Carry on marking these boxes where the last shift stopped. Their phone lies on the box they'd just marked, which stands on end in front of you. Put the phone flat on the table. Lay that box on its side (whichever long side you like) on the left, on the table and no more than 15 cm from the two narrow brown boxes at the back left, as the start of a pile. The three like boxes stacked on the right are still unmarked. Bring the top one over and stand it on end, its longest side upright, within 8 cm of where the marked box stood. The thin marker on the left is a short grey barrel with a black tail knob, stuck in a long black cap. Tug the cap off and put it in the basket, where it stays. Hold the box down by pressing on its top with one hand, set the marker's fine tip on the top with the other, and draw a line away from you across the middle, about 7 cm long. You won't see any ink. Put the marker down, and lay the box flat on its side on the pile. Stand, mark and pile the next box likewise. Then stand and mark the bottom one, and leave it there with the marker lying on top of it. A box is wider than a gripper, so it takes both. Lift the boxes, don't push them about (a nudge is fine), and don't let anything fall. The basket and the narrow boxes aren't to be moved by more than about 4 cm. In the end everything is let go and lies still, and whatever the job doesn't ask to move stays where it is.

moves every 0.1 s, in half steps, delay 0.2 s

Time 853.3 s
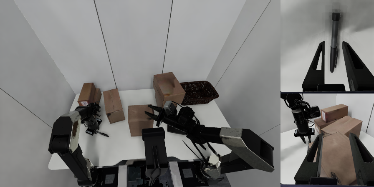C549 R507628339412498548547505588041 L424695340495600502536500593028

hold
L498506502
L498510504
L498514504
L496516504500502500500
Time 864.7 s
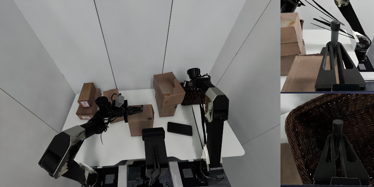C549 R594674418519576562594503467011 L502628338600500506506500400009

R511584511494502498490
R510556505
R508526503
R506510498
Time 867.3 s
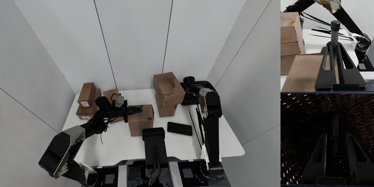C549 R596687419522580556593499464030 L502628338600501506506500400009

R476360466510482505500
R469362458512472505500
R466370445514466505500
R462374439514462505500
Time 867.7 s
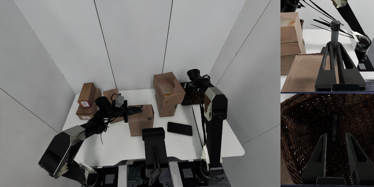C549 R593666413514578561597503475030 L502628338600501506506500400009

R453382430516460503469
R447388428518460503469
R432404421516458505483
R422414420514456503500
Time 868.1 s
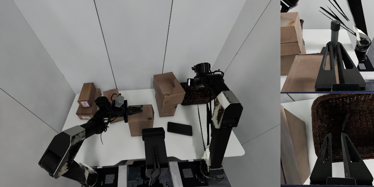C549 R583643400493572569600507504000 L502628338600501506506500400009

R408434417512456503500
R398448416512456503500
R390470414508454501500
R388486413506454500500
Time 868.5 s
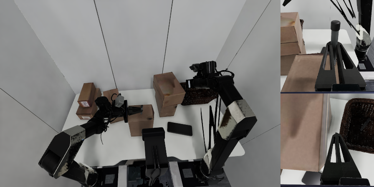C549 R564628382468565569593507537000 L502628338600501506506500400009

R384502417506456500500
R382512421504456498500
R379520423504454496500
R377522427506452498500
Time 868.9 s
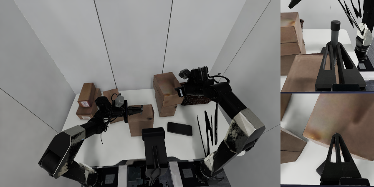C549 R544628368450563560580505560000 L502628338600501506506500400009

R379530425504454498500
R383532423504456498500
R408532437504466498500
R435534453502476498500
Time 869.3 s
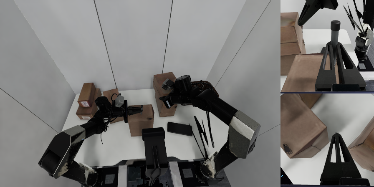C549 R518633353433561543555501583000 L502628338600501506506500400009

R468530476500486498500
R487524489500494500500
R496514498
R498508496
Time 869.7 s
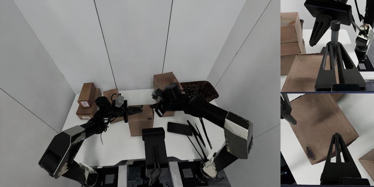C549 R512639349431561539549500587000 L502628338600501506506500400009

hold
hold
hold
hold
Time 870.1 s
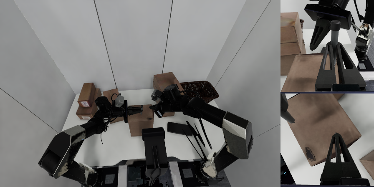C549 R512639349430560538548500588000 L502628338600501506506500400009

R488518497
R476538498
R482544497
R494540498
R502538498494500494500 L500534500
R506540496493500491500 L500566500
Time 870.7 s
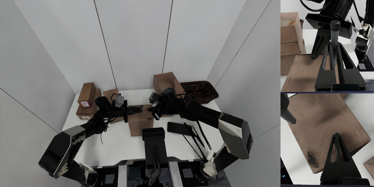C549 R509645348430560538547500588000 L502628338600501506506500400009

R506542496491502489500 L502570502
R510554495487502485500 L502550502494500502492
R508550495489500485500 L502528502496500502492
R508546495489500487500 L502522500494502502492
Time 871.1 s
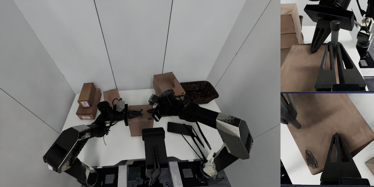C549 R509647348431562537547500588000 L502638338600500506506501400009

R508546495489502487500 L502518500494502502492
R508546495489500487500 L502516502494500504492
R506546494489500487500 L500516502494500504492
R506544494489500487500 L500516502494500504492
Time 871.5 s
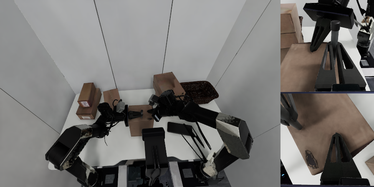C549 R509648348431562537547500588000 L502638337600499506506501400009

R506546494489500487500 L500516502494500504492
R506546494489500487500 L502516502494500504492
R506546494489500487500 L500516502494500504492
R506546494489500487500 L500516502494500504492
R506544494489500487500 L501512508494500504492
R506546494489500487500 L501508514494500504492
R506546494489500487500 L498510528494500502492
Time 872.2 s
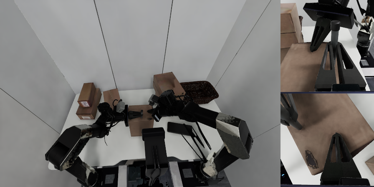C549 R509648348431562537547500588000 L502638337600500506506501400009

R506544494489500487500 L497510542
R506544494489500487500 L498510554
R506544494489500487500 L498510560
R506544494489500487500 L498510560
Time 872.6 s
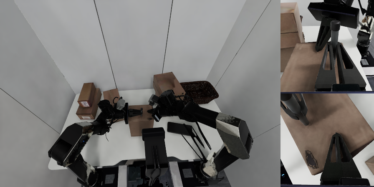C549 R509648348431562537547500588000 L502638343600500504504500400009

R506544494489500487500 L498510560
R506544494489500487500 L498510552
R506544494489500487500 L499510546
R507544492489500487500 L500510532
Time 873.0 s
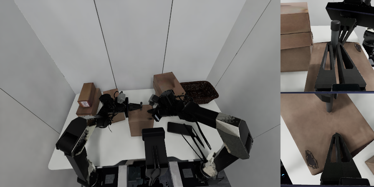C549 R510648348431562537548500588000 L501638352600500504504500400009

R505544492489500489500 L498510524
R505544492489500489500 L499508514
R507544492489500487500 L499508510
R507544492489500487500 L499508508
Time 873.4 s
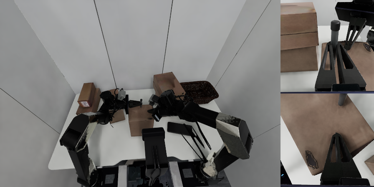C549 R510648348431562538548500588000 L501638356600500504504500400009

R507544492489500487500 L499508508
R505544492489500487500 L499510508
R505544492489500487500 L500508506
R505544492489500487500 L500508506
R505544490489498487500 L500508506
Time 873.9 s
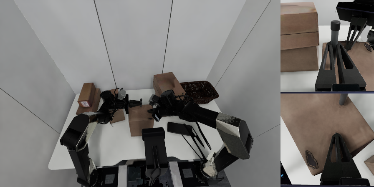C549 R510648348431562538548499588000 L501638356600500505505500400009

R500528494492498493500 L500496500500498500492
R498512498496500498500 L498484494
R496494498498500500500 L496464494
R496476500502498502500 L494446494502498500492
R502470502 L474442494506492506492
R506466502 L457444491507488511492
R514472503502498500500 L441454482503484514492
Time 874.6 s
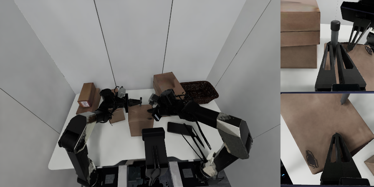C549 R509645348431561538548500588000 L499636357600505508509494401009

R520472505502496500500 L438466473501482518492
R538480505504490498540 L437480463498482522492
R554484506508484495540 L439488457498484522492
R564496505510480495540 L439510455494482530492
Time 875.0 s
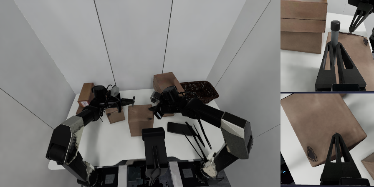C549 R513641348429561535542498591010 L487635355596521520522492403009

R562506503510478495527 L439530457491480537492
R552522502508482495514 L443558460486484549492
R538528501506484494505 L445580464482486555492
R526548502507480490500 L449594464478488558492
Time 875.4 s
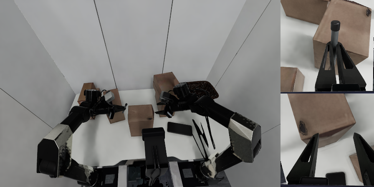C549 R524641348426562528527489596057 L474645347581550529538492408009

R520562503509476489500 L451602464478490558492
R514570501509476491500 L455608465476494558492
R510574501509478491500 L452614466472494558492
R508562501507482492500 L452616468472494558492
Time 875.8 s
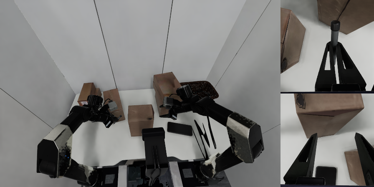C549 R527653347426564520506478597057 L460670340543588522552496415009

R506550500502486494500 L452618468470496558492
R504538502502490494500 L466606475477500542492
R502532502502492496500 L477596482486500527492
R502518502 L491566491495500512492
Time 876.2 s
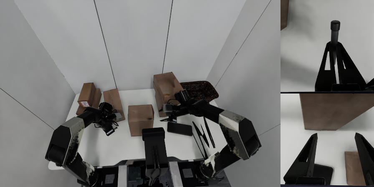C549 R528661347427567515495474596057 L450693334507600504556499417009

R502508502 L502538496
L508512505
L508500505
L508498505
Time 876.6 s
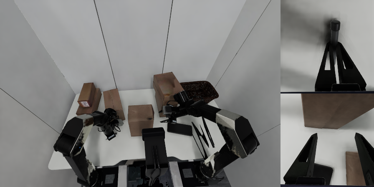C549 R528663347427567514494474596057 L449700333503600501556499417009

L508498505
L508498507
L508498507
L508498505
L506498502
L504498502
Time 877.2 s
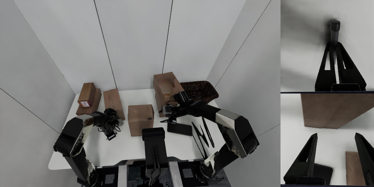C549 R528663347427567514494474596057 L449700333504600503556500417009

hold
hold
hold
L500498502500500500517
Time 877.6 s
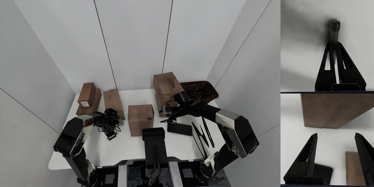C549 R528663347427567514494474596057 L450700334504600503555500417009

L500498500500500500517
L502474502500500498513
L502452502500498498500
L519440511508486479500
L535438515511474461500
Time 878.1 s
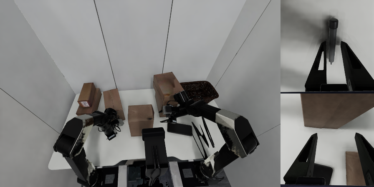C549 R528663347427567514494474596057 L451696333507600502557498418024

L537440517514466451475
L541442521514464445475
L539444517512464445488
L537446517510466445500
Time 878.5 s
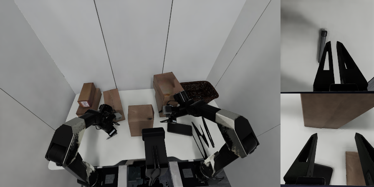C549 R528663347427567514494474596057 L459685336536592513569482430000

L535442517510466445500
L531440518508466444500
L527442516508472448500
L521448514508476452500
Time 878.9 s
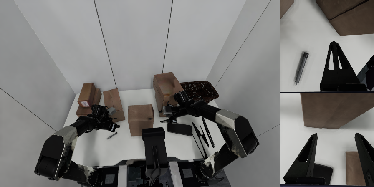C549 R528663347427567514494474596057 L467674340565570530573455448000

L513462509505482466500
L508474505504488478500
L504486502503496490500
L500496498
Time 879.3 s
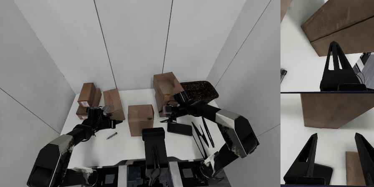C549 R528663347427567514494474596057 L471666343576550542565438456000

hold
hold
R476510500 L521506508
R450520502 L545514515
R440526498 L555520512
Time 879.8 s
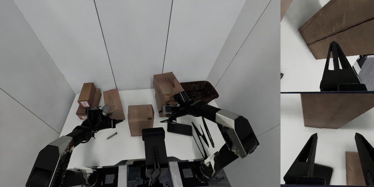C549 R526663348426566515495473596057 L473665344576548543565438456000

R446522494 L550522508
R460508493 L536510501498504500500
R473498492502496502500 L524502496498506498500
R475490490502492506500 L523496492500508496500
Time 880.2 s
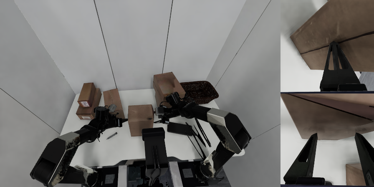C549 R518667348428568515495473596057 L481667346576549543565438456000

R471486488503490508500 L527496490500512496500
R471476488503490508500 L525486490500512496500
R471468488503490508500 L525476490500512496500
R471452488503490510500 L523462490502512494500
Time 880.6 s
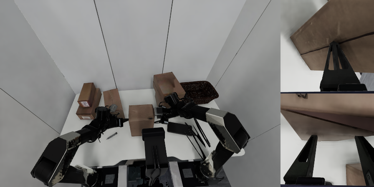C549 R518667348429568515495474596057 L481667346575550543565438457000

R471440488505490510500 L523448492504510494500
R469450490505490512500 L523456492505510492500
R469466490505490512500 L523468492507510492500
R471476488505490510500 L523480490504512494500
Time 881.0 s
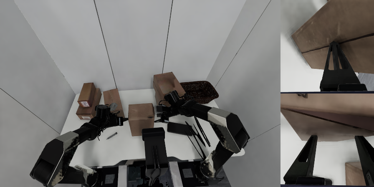C549 R518662348429569515495474596057 L481663346575550543566438457000

R471478488505490510500 L523482490504512494500
R471478488505490510500 L523482490502512494500
R471478488503490510500 L523482490505512492500
R471478488503490510500 L523482492505512492500
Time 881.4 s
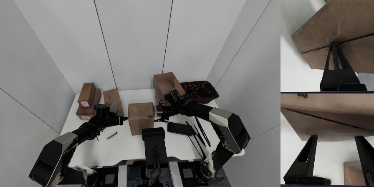C549 R518662348429568515495474596057 L481662346575550543566438457000

R471478488505490510500 L523482490505512492500
R471478490505490510500 L523482490504510494500
R471478490505490510500 L523482490504512494500
R471450490515488511500 L521456490502508494500
